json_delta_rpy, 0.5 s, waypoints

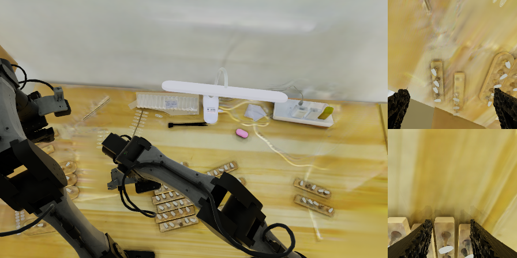R 232 165 21, 0 0 -100, 97 26 0, 43. L 354 471 110, 0 -1 -100, -86 -50 0, 93. Camera 52 34 854, 39 1 -92, 5 -100 1

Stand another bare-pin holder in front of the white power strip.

{"right": {"position": {"x": -5.1, "y": -4.3, "z": -5.8}, "rotation": {"roll": -0.9, "pitch": 0.3, "yaw": 0.6}}, "left": {"grip": 1.00}}
